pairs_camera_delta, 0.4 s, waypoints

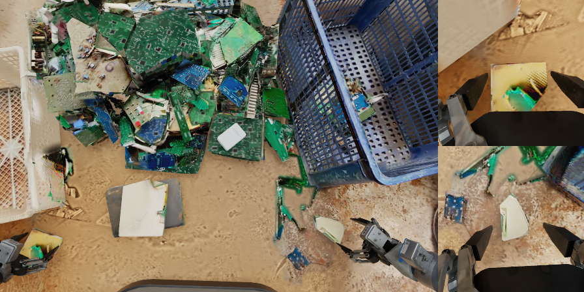R 386 263 717, -33 -3 94, 60 -77 19, 87. L -531 283 705, 10 -22 97, 93 38 -1, 101. Camera 796, 6 -19 -98

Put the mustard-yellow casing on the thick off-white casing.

R: position x=+0 y=+0 z=+0 rotation rx=+0.0 ry=-0.1 rz=+0.0 grip=+1 | L: position x=-3 y=+2 z=+11 rotation rx=-0.1 ry=-0.2 rz=+0.0 grip=-2
